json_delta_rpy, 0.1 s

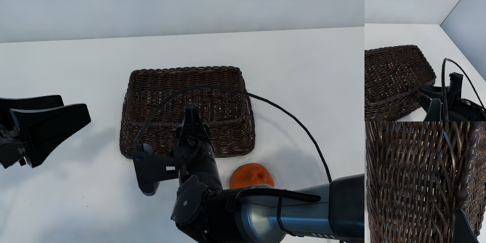R 271 5 120, 83 7 -55, 55 5 84, 25. L 191 148 323, 58 -75 -32, -54 -64 55, 75. Camera 3 4 611, 51 3 -86, -1 -100 -4

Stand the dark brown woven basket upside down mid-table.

{"right": {"position": {"x": -0.4, "y": 0.4, "z": 0.2}, "rotation": {"roll": -0.1, "pitch": -0.1, "yaw": 0.1}, "grip": 0.26}, "left": {"position": {"x": -0.1, "y": -0.3, "z": -0.1}, "rotation": {"roll": 0.0, "pitch": -0.1, "yaw": 0.1}, "grip": 0.76}}
